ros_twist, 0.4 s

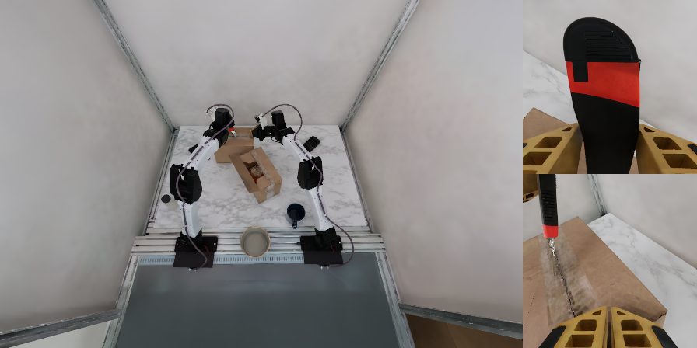R 572 39 177, 34 86 -38, 86 -45 -26, 1. L 586 183 256, 90 11 -43, 31 -84 44, 37. Camera -157 1 984, 49 -1 -87, -1 -100 1

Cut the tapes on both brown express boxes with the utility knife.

right_twist: {linear: {x: 0.000, y: 0.000, z: 0.000}, angular: {x: 0.00, y: 0.00, z: -0.01}}
right_gripper: {position: 0.000}
left_twist: {linear: {x: 0.018, y: -0.006, z: 0.018}, angular: {x: 0.00, y: 0.00, z: 0.00}}
left_gripper: {position: 0.000}
